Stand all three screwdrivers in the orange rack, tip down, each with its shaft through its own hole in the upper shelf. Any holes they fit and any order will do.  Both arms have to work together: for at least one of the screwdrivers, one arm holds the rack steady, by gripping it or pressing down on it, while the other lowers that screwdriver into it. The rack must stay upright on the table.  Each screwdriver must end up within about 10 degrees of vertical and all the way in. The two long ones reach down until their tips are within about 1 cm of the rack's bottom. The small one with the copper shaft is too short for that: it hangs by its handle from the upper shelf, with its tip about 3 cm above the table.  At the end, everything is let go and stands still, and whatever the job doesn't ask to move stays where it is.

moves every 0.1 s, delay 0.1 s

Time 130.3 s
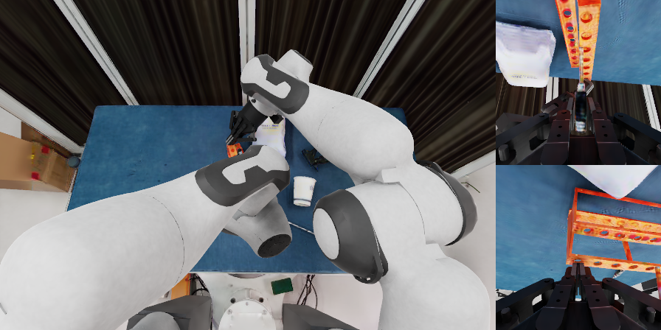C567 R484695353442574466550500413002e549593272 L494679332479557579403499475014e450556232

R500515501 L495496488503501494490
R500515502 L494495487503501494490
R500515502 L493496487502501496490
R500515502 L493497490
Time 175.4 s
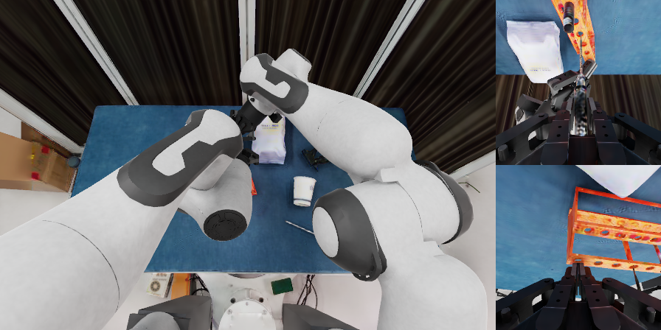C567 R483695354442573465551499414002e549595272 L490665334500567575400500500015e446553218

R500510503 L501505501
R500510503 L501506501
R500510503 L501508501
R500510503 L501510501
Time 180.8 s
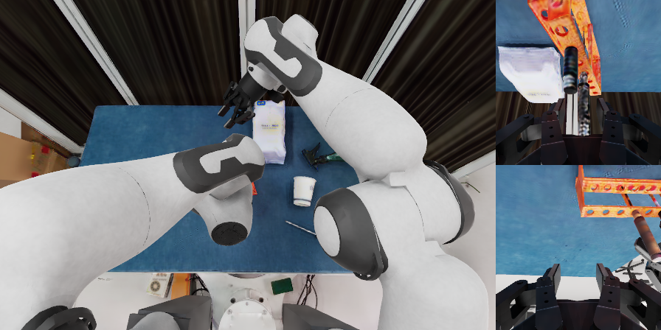C567 R481670362437569465535485408043e551595272 L492685335501565576400501500038e445557237

R529452507461538498500 L494457471
R545484489459539499500 L492461472
R554505474458540498500 L491468475
R558520459457540498500 L488473478
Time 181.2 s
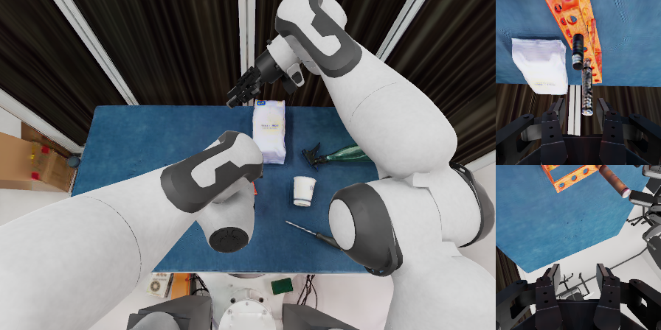C567 R489657366424556468501451413043e557593272 L493675330502565576400503500038e447554225

R558526452458540497500 L485476481
R556526448458541496500 L472472490498499502540
R554525446458541496500 L458466498498498501540
R553523444459541495500 L443464498491485496540
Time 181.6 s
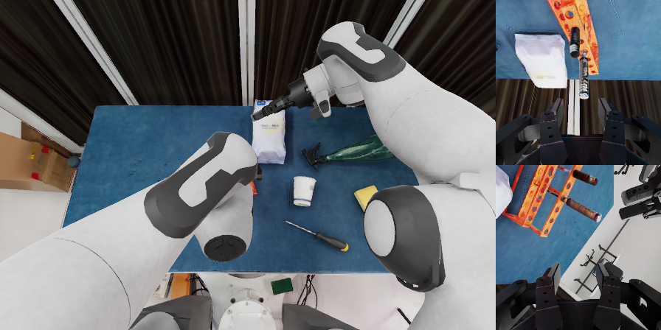C567 R507667358413545478473420446043e565583265 L491668327501565576400502500046e447553215

R552521442459541495500 L435463494485472490535
R550519439459542496500 L436468480479461485526e473504433
R548517437459542496500 L434469467475453480517e459506431
R545514434459542496500 L433472452471446476509e450509429
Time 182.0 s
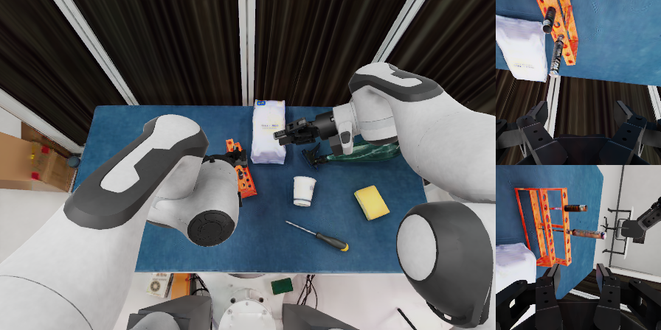C567 R523676344409542495458409497043e569573256 L479660330492570571402506483080e446553206

R543513432459541497500 L432476437466441472500e446512429
R542511431459541497500 L436481423463438467500e446514433
R542510431459541497500 L443485413462437463500e451515439
R542510431459542497500 L452487410463439462500e458515446
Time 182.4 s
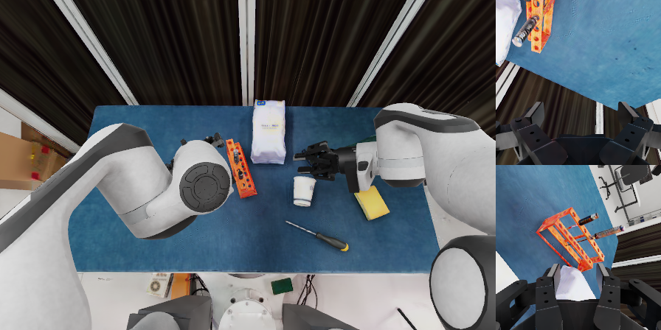C567 R538684328412546513465420549043e570564244 L462654324474583550421512439085e439554195

R541510432460542498500 L463485416467443463500e468514456
R541510432460542498500 L473482434475454470500
R541510433460542498500 L478482452482463477500
R542511433461542498500 L483486466489475484500
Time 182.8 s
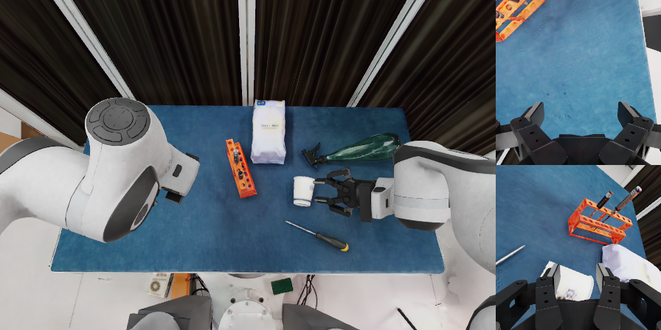C567 R551690309422558526491450586043e570558230 L448651300487599506471502404085e431557183

R543512432461541498500 L486489474494484489500
R545514428465535499500 L492492484498491493500
R547516426470531499500 L498493491500495495500
R541520435480522499500 L502496495501497495500
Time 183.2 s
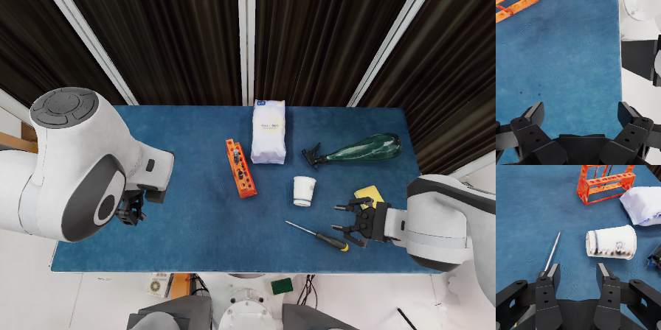C567 R565696291435570529527485595043e570554219 L443648293494600496488495401085e429559179

R534525443487514500500 L503497497501498495500
R516525463493508500500 L503498498502499495500
R504526480495503500500 L503498498502499496500
R498520491497500499500 L501498499502499496500
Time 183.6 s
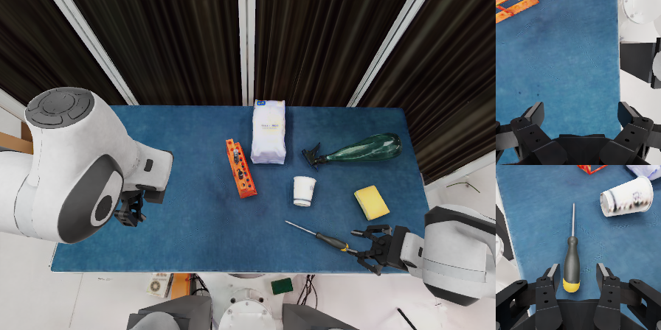C567 R575703276439573530542497591043e572554216 L443648292496600496489495401085e429559178

R498514497
R500509500
R501505503
R501503504
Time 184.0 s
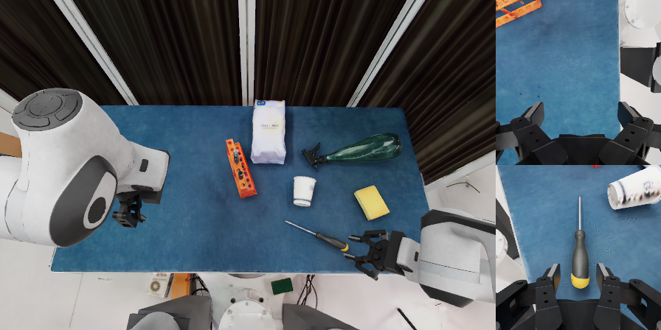C567 R574706273438573529541499591043e574555219 L443647292499600497491497400085e429560177

R501503504 L501502502
R500503502 L501501502
R500503501 L500501502
R500502500
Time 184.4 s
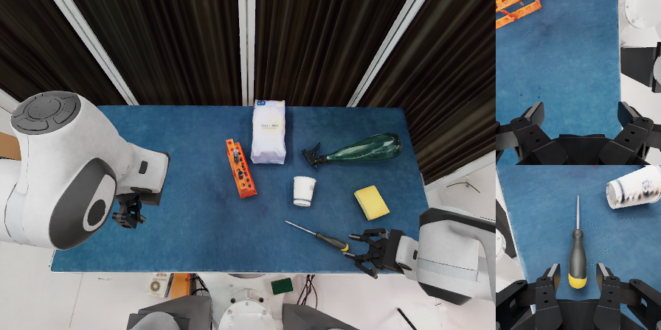C567 R574707274439574528541499591043e573555220 L443647292499600497490497401085e429560176

hold
hold
hold
hold
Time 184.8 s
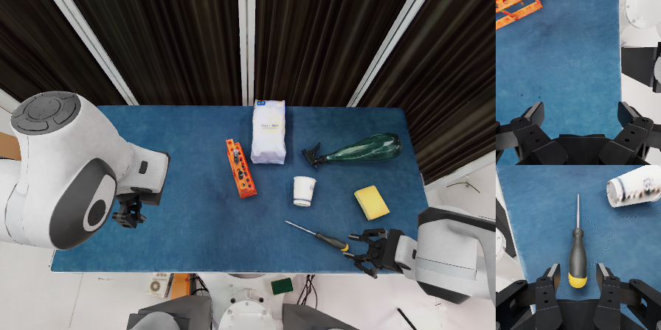C567 R574707274440575528541499591043e574555221 L443647292499600498490498401085e429560176

R498503501
R496506502
R492513503
R490518503499500501500
R491518503
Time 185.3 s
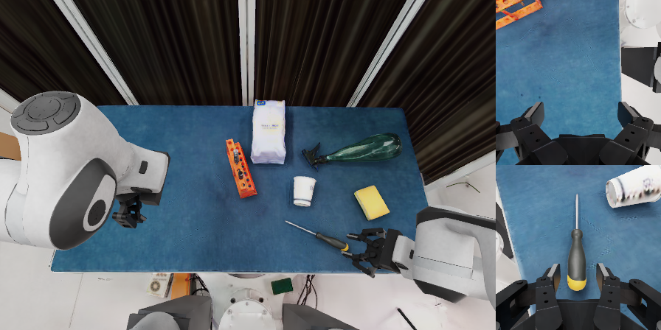C567 R573708275440574529542498591043e574556222 L443647292499600498490498401085e429560176

R492518503
R494516503
R495514503
R496512503
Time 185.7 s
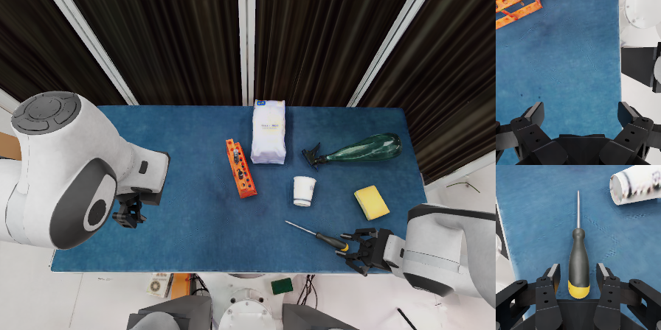C567 R570713276439574529542499591043e575558229 L443647292499600497490497401085e429560176

R496511503
R497510503
R497510503
R497508503
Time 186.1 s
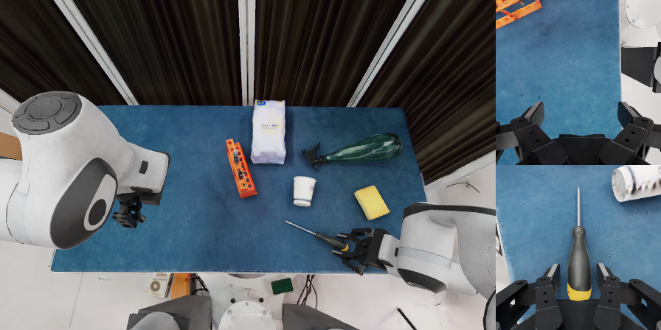C567 R569716276439574528542500591043e576560233 L443647292499600497490497401085e429560177

R498506502
R499504502
R499504502
R499504502
R499504502
R499504502
R499504502
R499504502
R499501502
R499498502
R499498502500500500460
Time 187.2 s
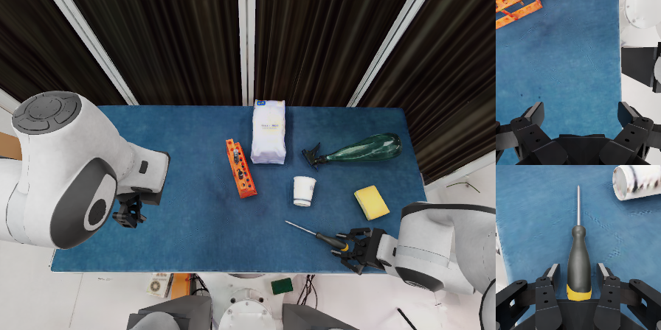C567 R568717277439574528542500591043e576560235 L443647292499600497490497401085e429560177

R499499502500500500460
R499498502500500500461
R500496501500501500471e498497495
R501496501499501500474
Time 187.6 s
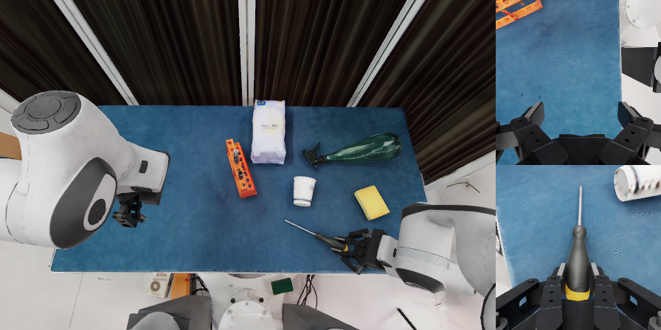C567 R568717276439574528542500591026e576560234 L443647292499600498490498401085e429560177

R500496500499501500474
R500496500499501500474
R500496500
R500496500
R500496500
R500496500
R500496500
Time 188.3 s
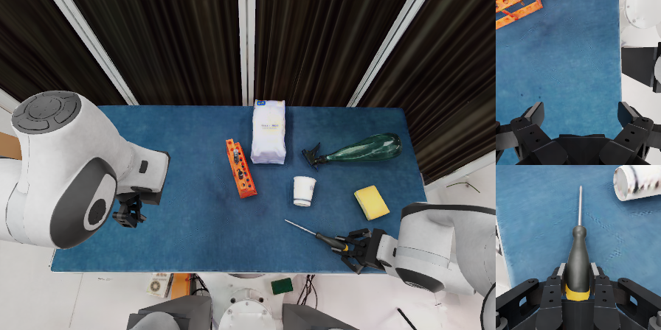C567 R568717276439574528542500591026e575560234 L443647292499600498490497401085e429560177

R500496500
R500497499
R499498498
R499499497
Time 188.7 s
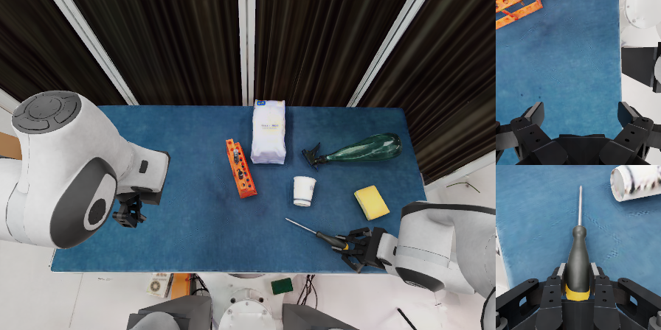C567 R569716277440575529543500590026e575560233 L443647292499600498490497401085e429560177

R499499497
R499499497
hold
hold
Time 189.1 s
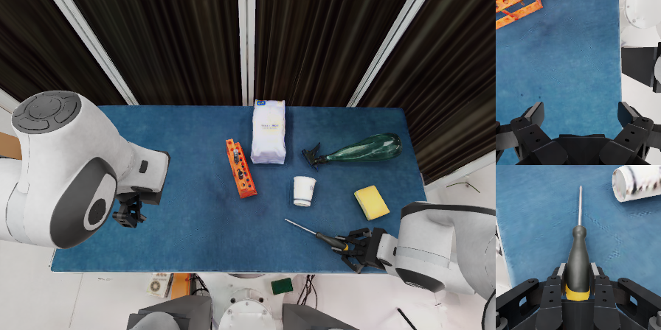C567 R568716276440575528542500591026e575560233 L443647292499600498490497401085e429560177

hold
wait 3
R500492501
R500484501
R500465501502499500490
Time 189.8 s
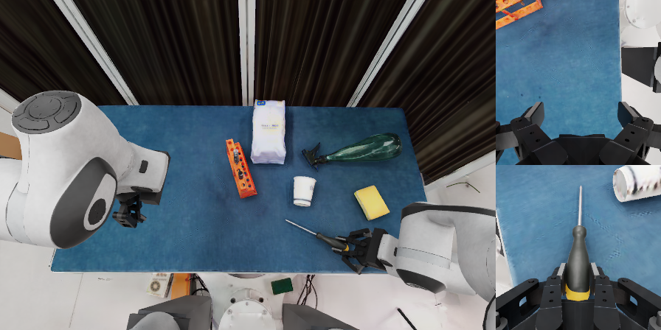C567 R568716276440575528542500591026e575559232 L443647292499600498490497401085e429560177

R499449501504498500490
R498428501512491499490
R496412501520484499490
R496406500530475499490
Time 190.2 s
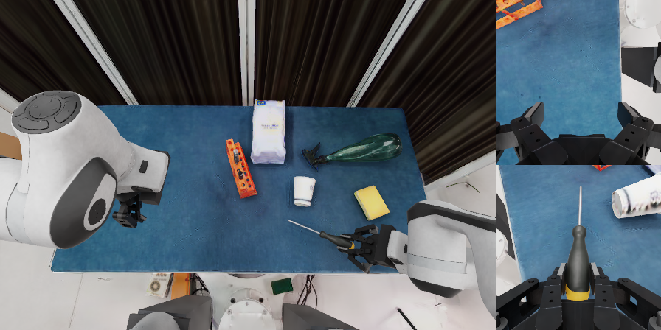C567 R569703277438574525535497594026e571555216 L443647292499600498490497401085e429560177

R497406498536470498490
R498410497540466497490
R498416496542463497490
R493421504542462497490e482510455
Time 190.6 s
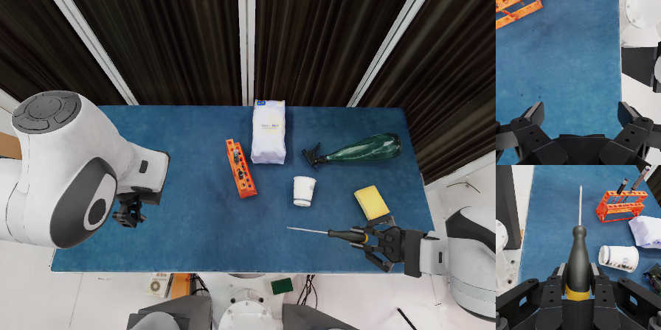C567 R568676277430566527504465594026e563553188 L443647292499600498490497401085e429560177

R490425513542461496490e492507475
R481439530542460496490
R473452543542459496490
R463470555541459496490
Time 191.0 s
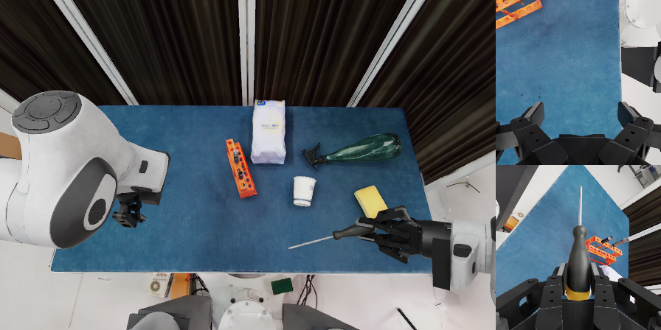C567 R563654280422557524470431566026e560556177 L443647292499600497490497401085e429560177

R458483564540458497490
R457493569540458498490
R457499572539458498490
R457501575539458498490
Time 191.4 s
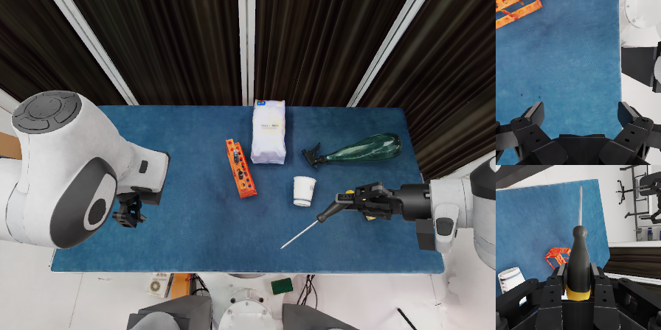C567 R550647293417554513448416516026e566554187 L443647292499600497490497401085e429560177

R457501576539458498490
R456500577540458498490
R455500577540458499490
R452499576540457500490
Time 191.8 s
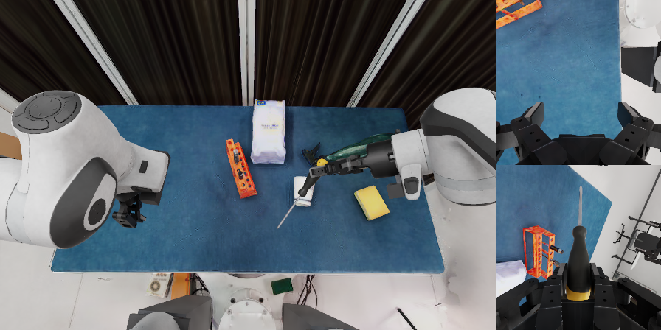C567 R539646309417556501447422467026e567552206 L443647292499600497490497401085e429560177

R450499575540457500490
R446498571540457500490
R444499567539457499490
R440498561539456498490
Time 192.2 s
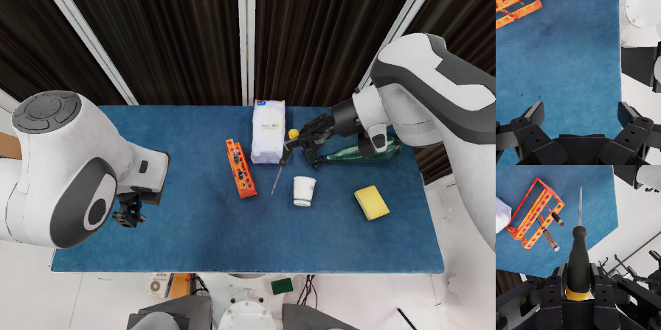C567 R522643329422561489473450418026e562556226 L443647292499600497490497401085e429560177

R436498558539456498490
R429498558535461498490
R424499559531467499490
R430511554521477500490
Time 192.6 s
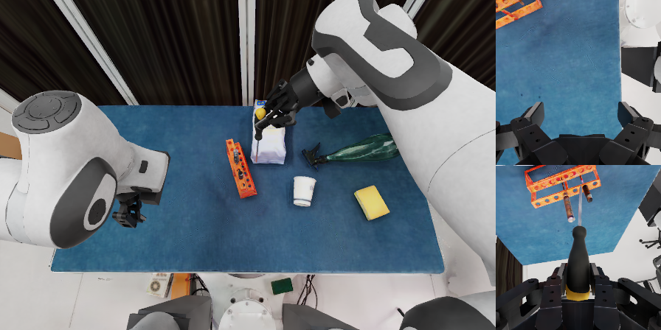C567 R503640342430569483509485402026e557561238 L443647292499600497490497401085e429560177

R439522548513485500490
R462533537507492501490
R480537528505495502490
R492529520503497502490
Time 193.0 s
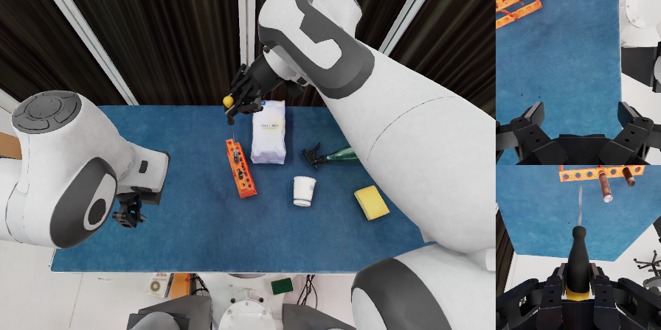C567 R486643351434573482523497403026e551567248 L443647292499600497490497401085e429560177

R496517515503498502490
R496507513503498503490
R495502511503498503490
R496502511502498503490
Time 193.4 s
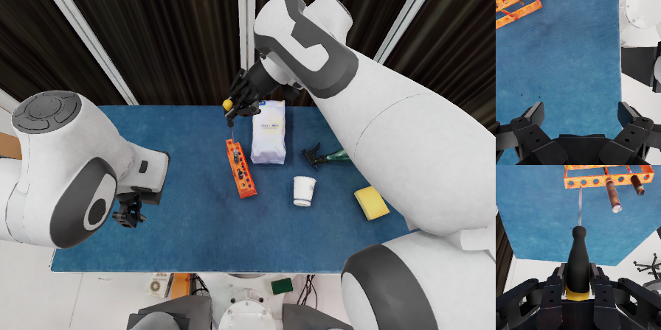C567 R486648353434573482524497403026e550570251 L443647292499600497490497401085e429560177

R496504510502498503490
R496505508501499503490
R496505506
R496502504
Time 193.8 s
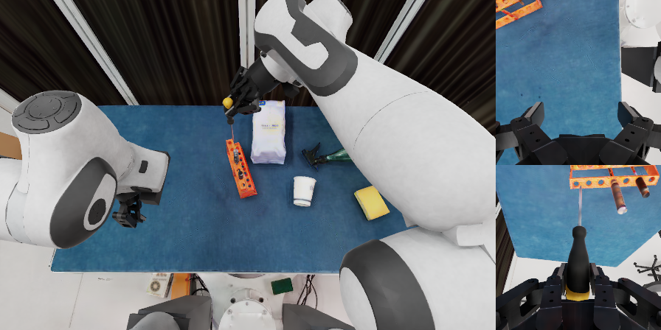C567 R486649355434573482525499403026e550571252 L443647292499600497490497401085e429560177

R496500502
R497497501
R499497499
R500498498
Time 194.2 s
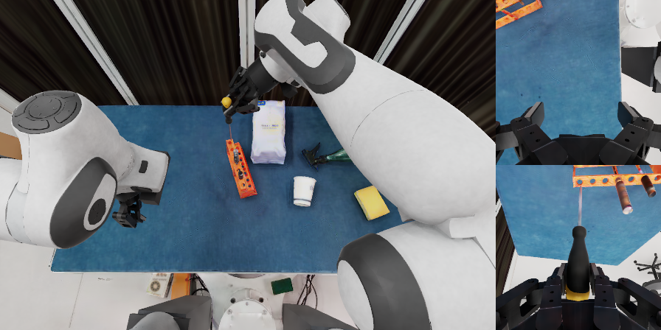C567 R485650356432572482525500403026e550572254 L443647292499600497490497401085e429560177

R501499498
R501499498
R501499498
R501499498
R501499498
R501499497
R501499497
R500499497
R500499497
R500500497
R501500497
R501500497
R500501498
R500501498
hold
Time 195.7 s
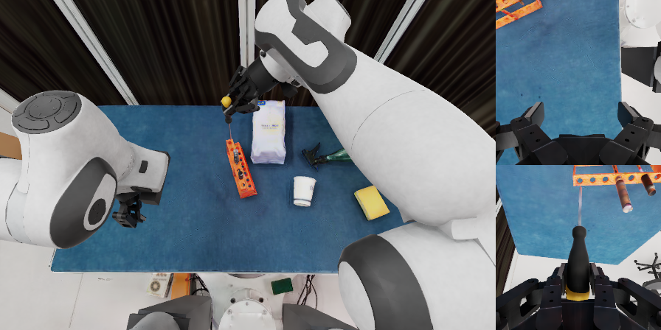C567 R485649356432571482525500403026e550572253 L443647292499600497490497401085e429560177

hold
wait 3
R498502500502500499490
R497505500
R495507500504500499490
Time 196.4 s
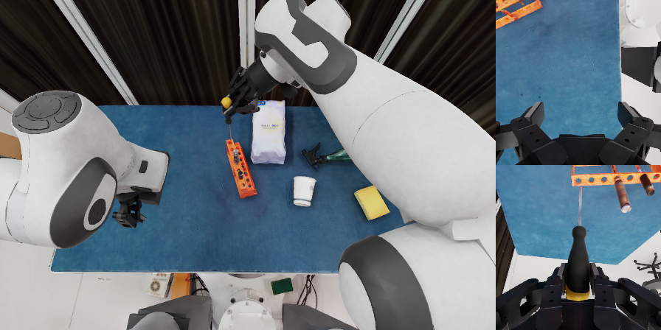C567 R485649355432571482525500403026e550571253 L443647292499600497490497401085e429560177

R496507501504500499490
R497509501504500499490
R499510502503499499490
R500509502503499500490
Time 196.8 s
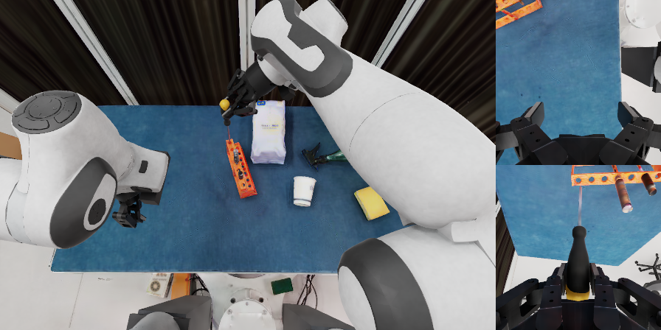C567 R484651355433572483525500403026e549571252 L443647292499600497490497401085e429560177

R500507503503499500490
R500505504503499500490
R500504504503499500490
R499503505503499500490
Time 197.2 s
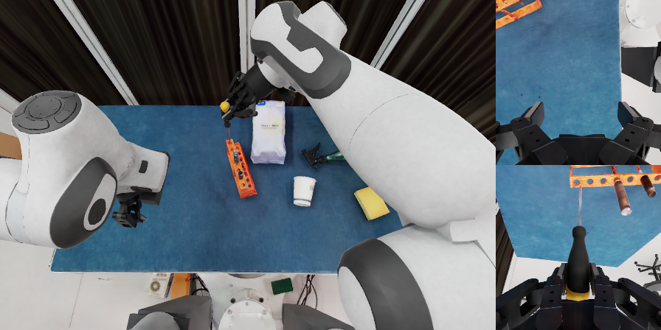C567 R484652354433572483525500403026e549571252 L443647292499600497490497401085e429560177

R499503505503499500490
R499503504
R499503503
R499503502
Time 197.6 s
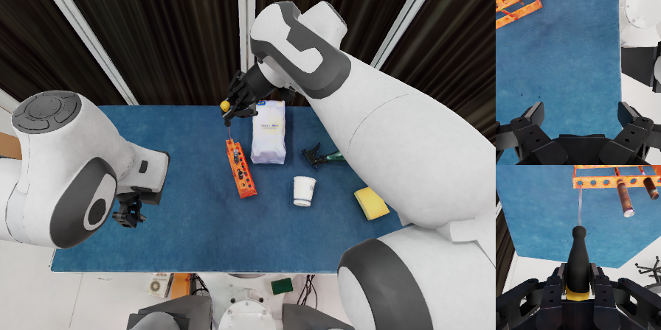C567 R484652355433572484525502403026e549571252 L443647292499600497490497401085e429560177

R499502502
R499502501
R500501501
R500501501
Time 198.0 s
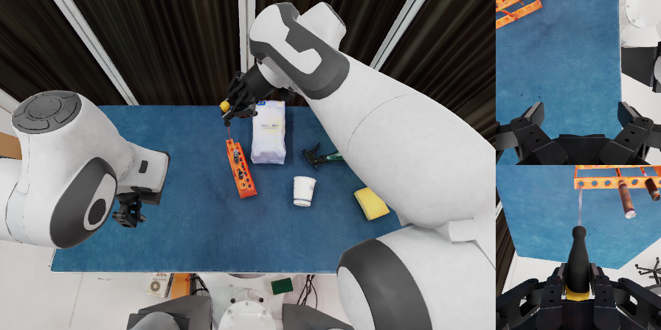C567 R484653355433572484526503403026e549571252 L443647292499600497490497401085e429560177

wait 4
R500500501
R500502501
R500503501
R500504501
R500504500
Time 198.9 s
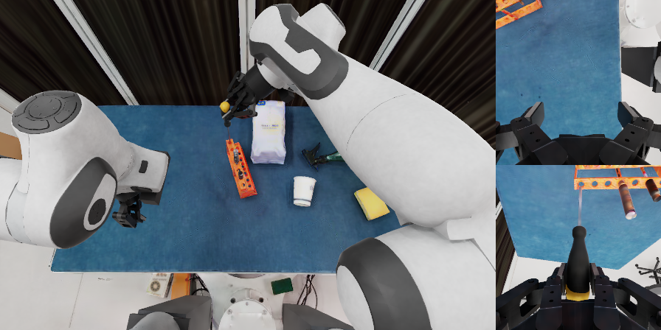C567 R484653355433572484526502403026e549571253 L443647292499600497490497401085e429560177

R500504500
R500505500
R500506500
R500507500
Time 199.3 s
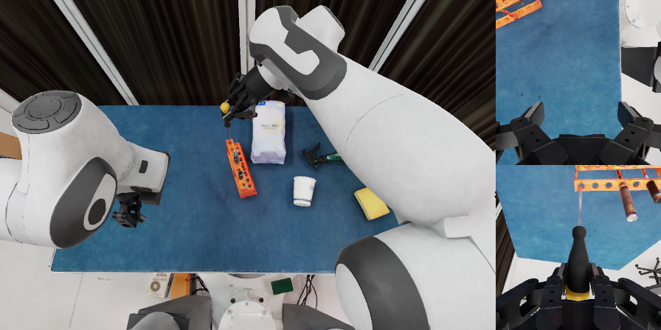C567 R484654355433572484526502403026e549572253 L443647292499600497490497401085e429560177

R500509499
R500510499
R499511498
R499510498
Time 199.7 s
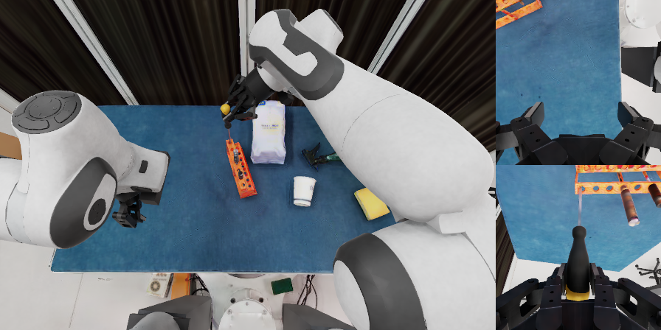C567 R484657355433572484526502403026e549573254 L443647292499600497490497401085e429560177

R499510498
R499509498
R500509498
R500509497
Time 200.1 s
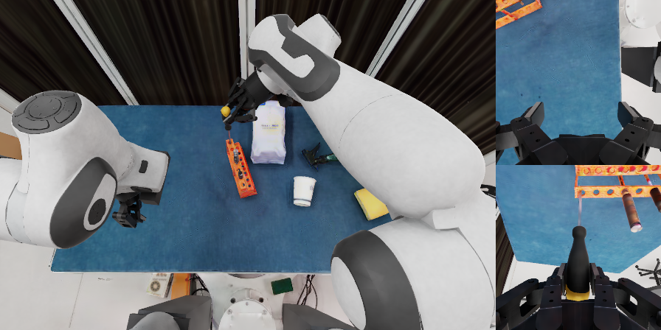C567 R484660356433572484526502403026e548573255 L443647292499600497490497401085e429560177

R500510497
R499509497
R499509497
R499509497
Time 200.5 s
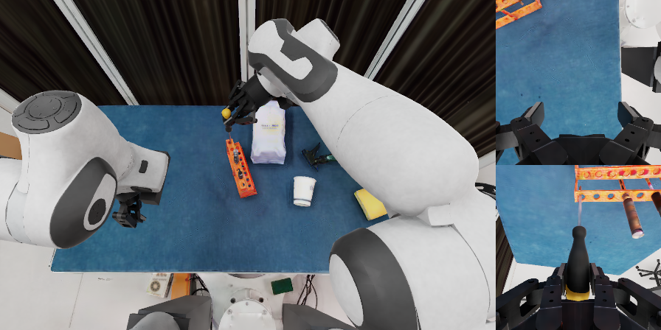C567 R484663356433572484526502403026e548574256 L443647292499600497490497401085e429560177

R499509497
R499509497
R499510497
R498509497
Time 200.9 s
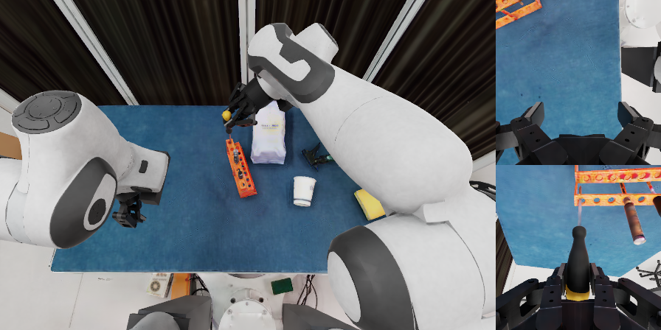C567 R484665356433572484526502403026e548575256 L443647292499600497490497401085e429560177

R498509497
R498510497
R499509497
R499509497
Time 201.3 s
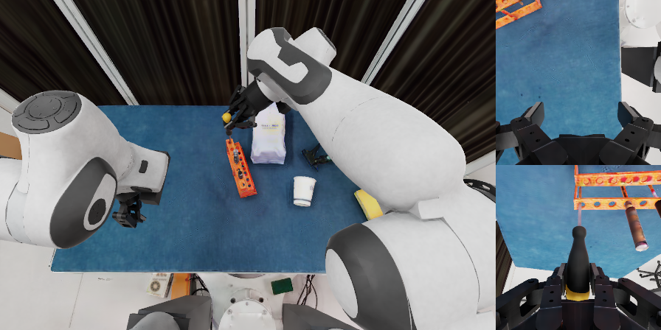C567 R484668356433573484526502403026e548576257 L443647292499600497490497401085e429560177

R499509497
R499509497
R499509497
R499509497
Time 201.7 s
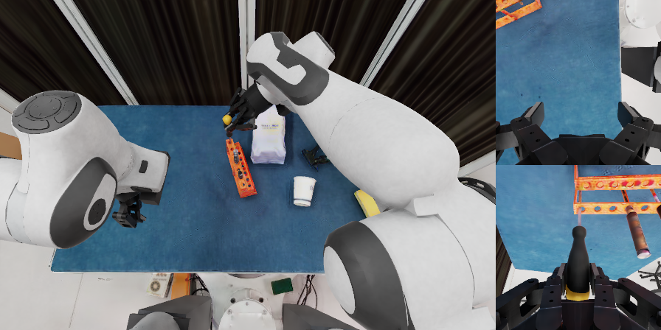C567 R484671356433573484526502403026e548576258 L443647292499600497490497401085e429560177

R498509497
R498508497
R498507497
R499506497
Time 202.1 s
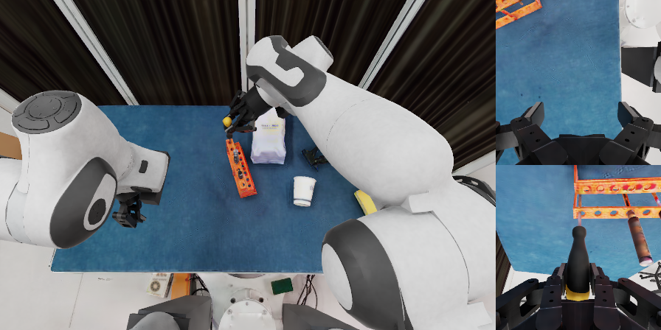C567 R484673356433573484526502403026e547577259 L443647292499600497490497401085e429560177

R499506497
R499506497
R499506497
R499506497
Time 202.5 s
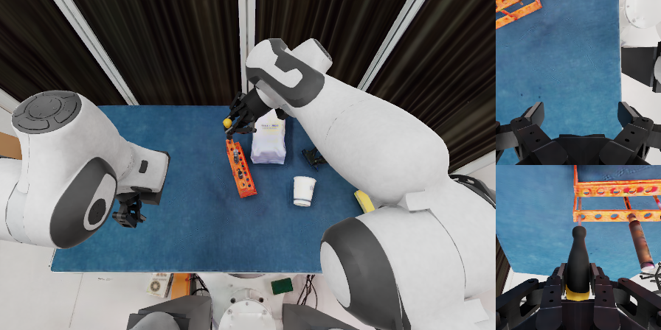C567 R484675356433573484526502403026e547578259 L443647292499600497490497401085e429560177

R499506497
R499506497
R499507497
R499507497
R499507497
R499507497
R499507497
R499507497
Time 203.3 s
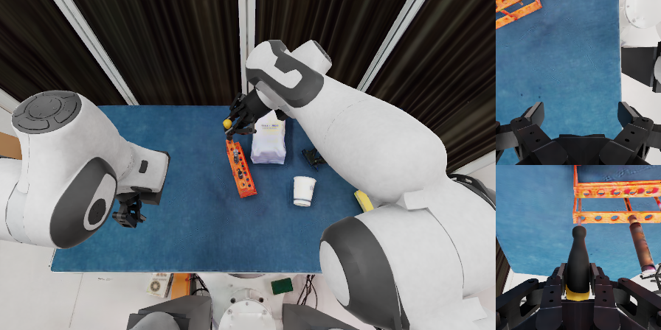C567 R484676356433572484525502403026e547578260 L443647292499600497490497401085e429560177

R500500500
R500500500
hold
hold
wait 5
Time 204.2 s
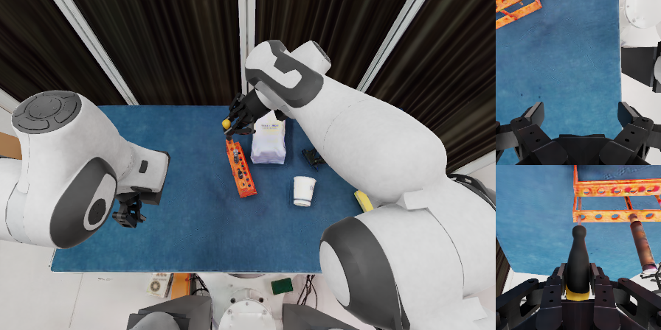C567 R483676356433572484525503403026e547578260 L443647292499600497490497401085e429560177

hold
hold
hold
hold
R501500500500500499523
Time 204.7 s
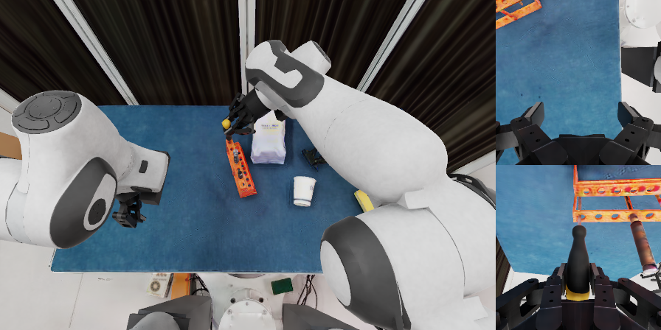C567 R483676356432572484525503403026e547578260 L443647292499600497490497401085e429560177

R501500500500500499523
R501500500500500500523
R501499499500500500515
R501498499500500500505
